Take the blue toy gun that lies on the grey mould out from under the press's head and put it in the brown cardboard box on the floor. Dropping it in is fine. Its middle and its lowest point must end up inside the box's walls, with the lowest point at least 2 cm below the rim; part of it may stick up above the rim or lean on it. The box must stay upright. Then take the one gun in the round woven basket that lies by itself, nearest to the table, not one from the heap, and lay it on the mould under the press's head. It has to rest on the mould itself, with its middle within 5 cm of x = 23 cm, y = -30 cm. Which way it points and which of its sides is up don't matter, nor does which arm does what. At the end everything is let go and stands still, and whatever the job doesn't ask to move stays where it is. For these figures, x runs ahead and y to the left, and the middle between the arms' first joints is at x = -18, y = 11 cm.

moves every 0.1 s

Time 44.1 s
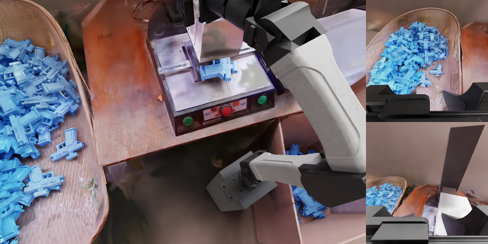C566 R507584365449523583585500553073 L383629273461568562584500554073

R504500495501500501500 L500504500500493495500
R508500489502499501500 L501508501499487490500
R520506476504500502500 L500516507497477484500
R529516467504500502500 L499526512494469478500
R539534463504502502500 L500543518490461473500
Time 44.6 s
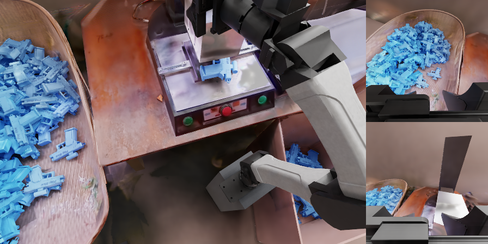C566 R515583356449516584586501552073 L381628279457570557572488569073

R541544464505503502500 L501553519487456471500
R538558474505505501500 L501558520486452474500
R534565483505505501500 L500558521487450478500
R529572497504506499500 L499560520487449484500
R526575505503507498500 L498563519487448489500
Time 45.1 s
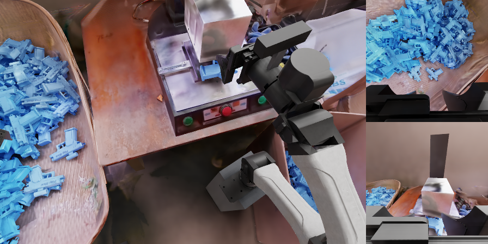C566 R533605344458506591591500542073 L380645294456586526522482596073

R522574510502506498500 L497568517487447495500
R522575513500506498500 L497572516487447500500
R520568510499506498500 L496577513488449506500
R517561507498505498500 L496580512489452510500
R510544504498502498500 L497584510490461512500
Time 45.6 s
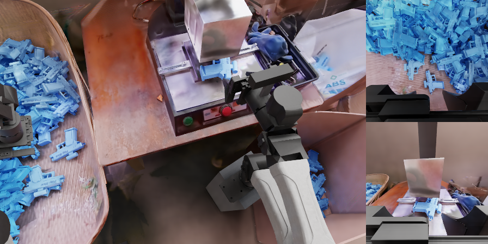C566 R542632347469509595595501531073 L379671309449586492466488593073

R508533503498502498500 L497586510490469513500
R504528503495500498500 L496583509491480510500
R502530503492500498500 L496579509491488506500
R502528503492500498500 L496563504491494503500
R501527502492499498500 L496550500491498501500
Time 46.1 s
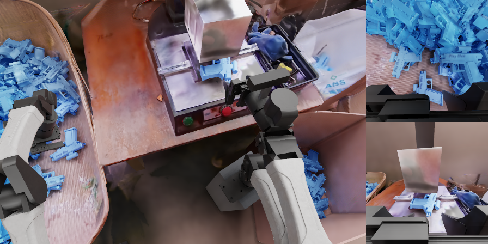C566 R543637348470511595595501530073 L377697319444581480449486585073

R501524500493499498500 L499532492491500500500
R501522500494499498500 L501521486490500499500
R501521500494500498500 L503525480490500499500
R501521500494500498500 L504534477489500499500
R501519499495500498500 L504537475488500498500
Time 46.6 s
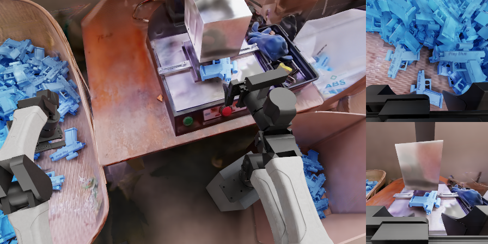C566 R543640348470515594595501530073 L376701321444580479449487585073

R501513499497500499500 L503532479490500499500
R501506499 L502527484492500499500
L502526484492500499500
L502526483492500499500
L502526483492500499500
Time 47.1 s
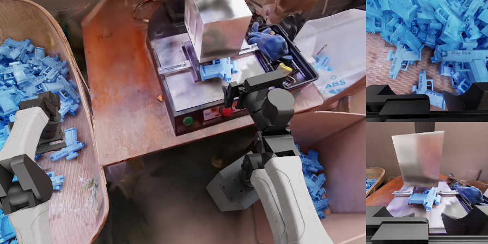C566 R543643348470517594595501530073 L377703319444580477449489585073

L502525484492500499500
L502518489494500500500
L501508494
L500498499
L499494501
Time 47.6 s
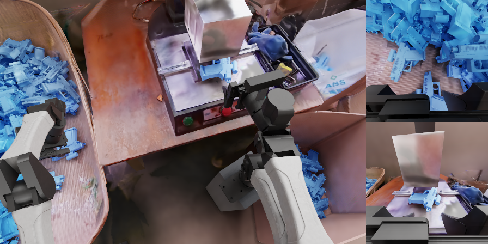C566 R543643348470517594595501530073 L377710316445579472449495586073

L500494501
L500494501
L500495502
L500495502
L500495502
L500495502
L500495502
L500495502
R498493506504500500484 L500495502
R496485512508500500484 L500495502
R495483519511500501494 L500495502
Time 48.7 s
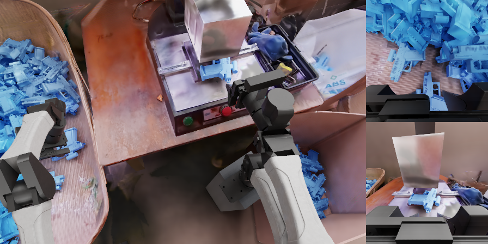C566 R543642349470514594595500530054 L377710316445578472449495586073

R494484525512501501509 L500496502
R493492524509501501500 L500496502
R494495522508501501500 L500496502
R496495519506502501500 L500497501
R497494517505502501500 L501497501
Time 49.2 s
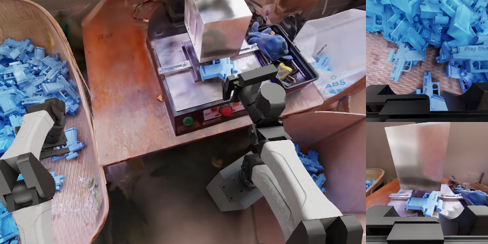C566 R541645356469513594595500532057 L377710316445578472449494586073

R495494515505501501500 L501497501
R495495514504501501500 L500497501
R495497513503501501500 L500498501
R496500512501501501500 L500498501
R497503510500502500500 L500498501
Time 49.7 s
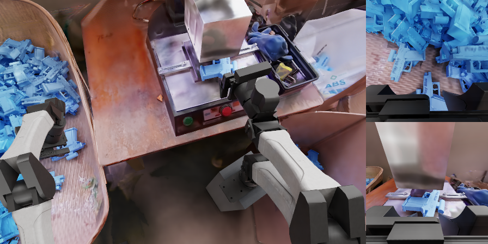C566 R540650360468516593595500532057 L377710316445578472449495586073

R497504509499502500500 L500498501
R498501507500501501500 L500498501
R501500507500501501500
R501496506
R500494505
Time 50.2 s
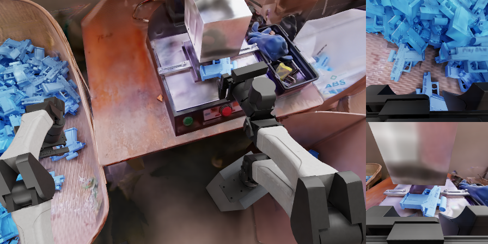C566 R539653361468520593595501532057 L377709316444578473449494586073

R500492505 L501502499
R500492505 L501502499
R500492505 L501502499
R500492505 L501502499
R500493504 L501502499
R500493504
